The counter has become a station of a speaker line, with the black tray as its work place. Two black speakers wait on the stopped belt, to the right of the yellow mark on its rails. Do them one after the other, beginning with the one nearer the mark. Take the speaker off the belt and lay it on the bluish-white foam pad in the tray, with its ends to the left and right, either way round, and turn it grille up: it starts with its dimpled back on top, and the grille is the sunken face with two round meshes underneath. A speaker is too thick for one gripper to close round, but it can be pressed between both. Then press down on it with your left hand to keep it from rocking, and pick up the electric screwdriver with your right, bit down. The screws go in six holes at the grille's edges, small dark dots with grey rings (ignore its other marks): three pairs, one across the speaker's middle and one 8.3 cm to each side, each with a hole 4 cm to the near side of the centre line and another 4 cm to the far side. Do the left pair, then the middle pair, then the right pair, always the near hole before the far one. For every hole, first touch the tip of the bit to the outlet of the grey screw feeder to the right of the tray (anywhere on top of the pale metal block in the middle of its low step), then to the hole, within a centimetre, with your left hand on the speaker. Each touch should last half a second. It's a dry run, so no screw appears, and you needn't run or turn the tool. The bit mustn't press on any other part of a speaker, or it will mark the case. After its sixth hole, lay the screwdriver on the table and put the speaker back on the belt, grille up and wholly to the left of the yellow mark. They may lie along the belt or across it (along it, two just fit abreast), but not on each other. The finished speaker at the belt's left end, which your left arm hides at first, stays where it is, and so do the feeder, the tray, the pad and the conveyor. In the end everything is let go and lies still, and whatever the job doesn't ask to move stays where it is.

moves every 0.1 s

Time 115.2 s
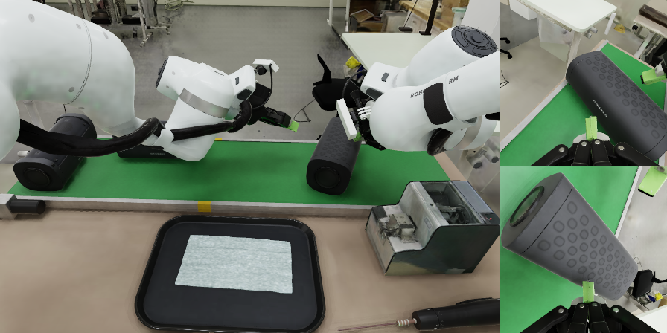C538 R565612421484582554470443577000e598512286 L529612435583550525546463419000e421542324

R510500496502499498500 L515500500499498498500
R510501497502499498500 L513499501499499497500
R513503495502500498500 L517501499499498498500
R510501496 L514501499499498498500
R507500497501499499500 L510499499
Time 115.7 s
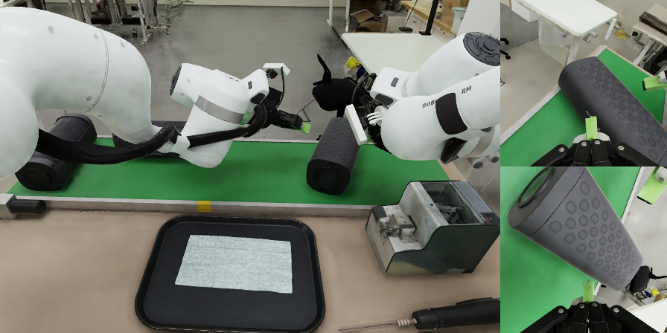C538 R570613420486581557468442575000e600512284 L537613434584547527547460422000e424546325

R506501497 L507499500499499498500
R506501497501499499500 L507500501
R505501497 L509500500
R506500497501500499500 L509499500500499499500
R505500497 L506500500
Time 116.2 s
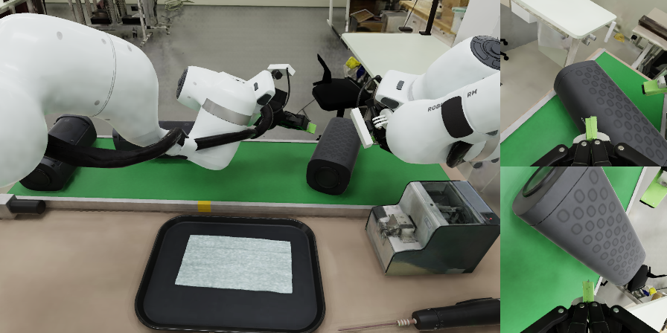C538 R573614419487581558467442574000e600512284 L540614434584546528548458423000e426547326

R503500497 L503500500
R500500498 L501498500
hold
hold
hold
hold
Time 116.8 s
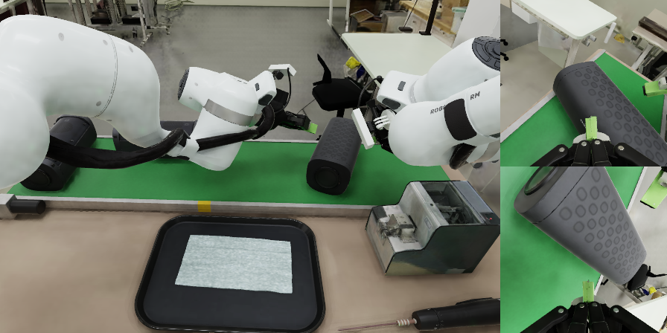C538 R573614419487581558467442574000e601512283 L541613434585546528548458423000e426548326

hold
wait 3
R498515502 L501515501
R497530505 L502530503
R497526506 L502526503
R497524508 L503522505
